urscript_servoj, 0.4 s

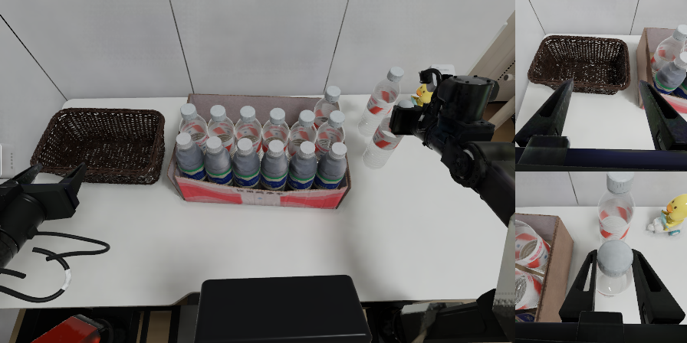R joints 0 94 -69 10 1 1, 406 -333 218, 86 0 -52, 0 -100 0, 32. L joints -22 64 -73 38 19 -10, 231 294 297, 91 -2 -42, -2 -100 1, 65. Camera -16 -10 708, 49 -1 -87, -3 -100 0
servoj([-0.0028, 1.6359, -1.2029, 0.1675, 0.0191, 0.0087]) # right
rq_move(166) # right
servoj([-0.3801, 1.1226, -1.2656, 0.6666, 0.3330, -0.1789]) # left
rq_move(73) # left

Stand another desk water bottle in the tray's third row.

servoj([0.0483, 1.7091, -1.6759, 0.4622, 0.0087, 0.0190]) # right
rq_move(255) # right
rq_move(70) # left
